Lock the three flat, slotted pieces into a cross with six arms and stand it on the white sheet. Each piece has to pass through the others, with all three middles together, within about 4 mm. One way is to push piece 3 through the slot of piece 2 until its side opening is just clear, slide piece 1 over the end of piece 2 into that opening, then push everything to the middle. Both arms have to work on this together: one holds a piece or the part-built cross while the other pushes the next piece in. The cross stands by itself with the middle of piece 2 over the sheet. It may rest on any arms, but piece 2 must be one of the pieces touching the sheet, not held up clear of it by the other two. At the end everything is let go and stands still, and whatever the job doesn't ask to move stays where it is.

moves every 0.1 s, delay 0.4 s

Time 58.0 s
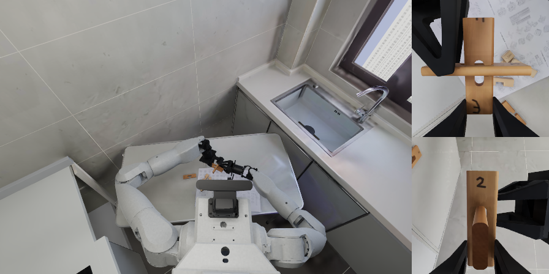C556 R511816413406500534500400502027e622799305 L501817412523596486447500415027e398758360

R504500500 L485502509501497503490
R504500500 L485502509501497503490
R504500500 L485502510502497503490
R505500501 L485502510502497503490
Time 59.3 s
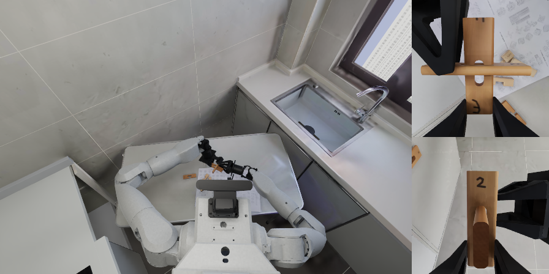C556 R511816413406500534500400502027e622799305 L501817412523596486447500415027e398758359

R505500500 L482502512501497503490
R505499500 L483501512502497503490
R505499501 L484501511502497502490
R505499501 L485501511502498502490
R505499501 L486501510502498502490
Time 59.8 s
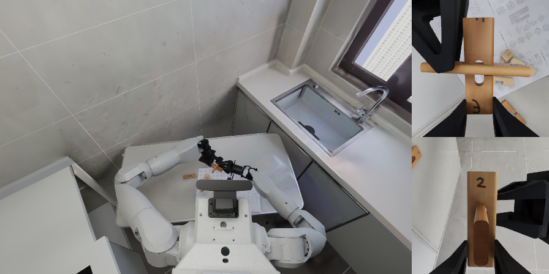C556 R511816413406501534500400502027e622799305 L500817412523596485447500415027e397758359

R505499500 L487501509501498503490
R505499501 L487502509501498503490
R505500501 L487501509501498502490
R505500500 L488501509502498502490
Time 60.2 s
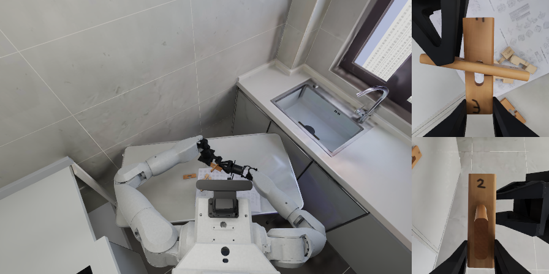C556 R511816413406501533500400501027e622799305 L499817413523596486447500415027e397758359

R505499501 L488502509502498502490
R505499501 L488502509501498502490
R505500500 L488502508501498503490
R505500500 L488501508502498502490
R505499501 L488501509502498502490
R505499500 L488502508501498503490
R505499500 L488502508501498503490
R505500500 L486501511502498502490
R505500501 L484501513502498502490
R505500501 L483502513501498502490
R505499501 L484501511501497503490
R505499501 L487501509501497503490
R505499501 L488501508501498502490
R505499501 L489501507
R505499501 L490501507
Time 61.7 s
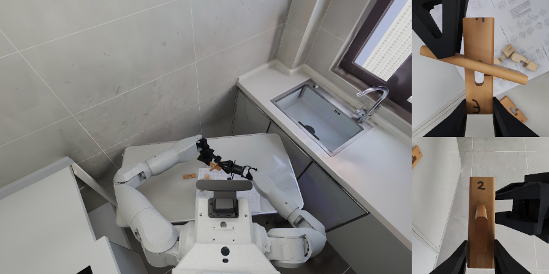C556 R511816413406501533500400502027e622799305 L497817414523596486447500415027e397758359

R505499501 L490501506
R505499501 L491501506
R505499501 L491501506
R505499501 L490501506
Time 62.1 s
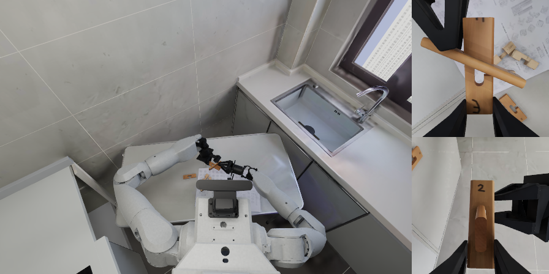C556 R511816413406501533500400502027e622799305 L497817415523596486448500415027e396758359

R505499501 L490501506
R505499501 L491501506
R505499501 L491501506
R505499501 L491501506
R505499501 L490501506
R505499501 L496501501
R505499501 L502501497
R504499501 L506501494
R504499502 L509501492
R504499502 L512501490
R503499502 L514500489
R502499502 L514500489
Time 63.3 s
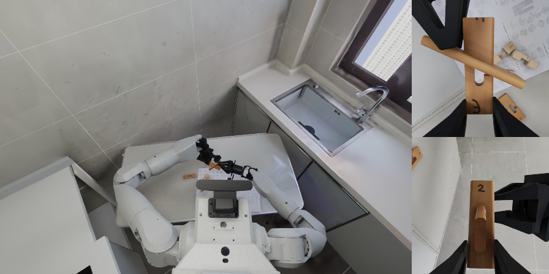C556 R512816412406501533500400502027e622799305 L497817415522597488450500414027e396758359

R500499502 L514500487
L516501486498502499490
L517501485498503499490
L518500483497503498490
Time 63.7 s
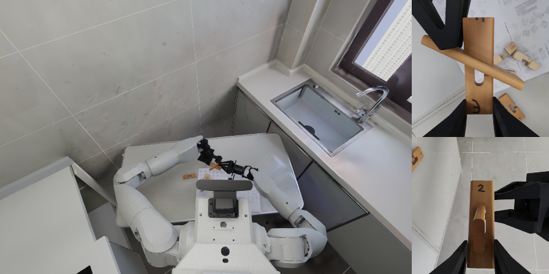C556 R513816412406501533500400502027e623799304 L498817414520597490451502413027e397758359

L519499483497503498490
L519499484497503497490
L518499485497504497490
L517499485497504497490
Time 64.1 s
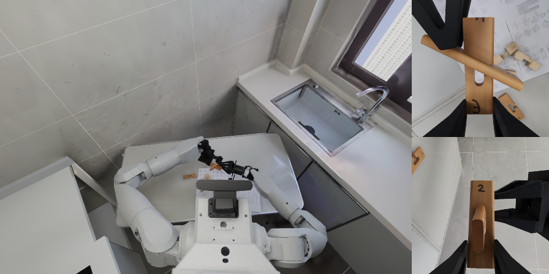C556 R513817412406501533500400502027e623799304 L498817414519598492452502412027e397758359

L517498485496503497490
L517499485496503497490
L517499485496503497490
L516498486497503497490
